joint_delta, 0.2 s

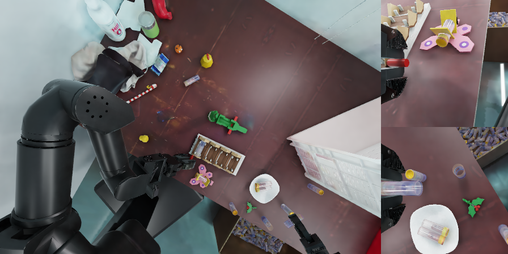R joints -80 -64 74 -87 20 -58 81, 464 -348 150, 13 -5 -99, 17 99 -2, 22. L joints -104 38 -159 -157 -16 66 -4, 281 80 34, 45 -43 -78, -34 73 -60, 13. Camera 406 224 778, -4 -4 -100, 77 -63 0

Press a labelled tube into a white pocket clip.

R502540489417442552573489 L500500500500500500500487
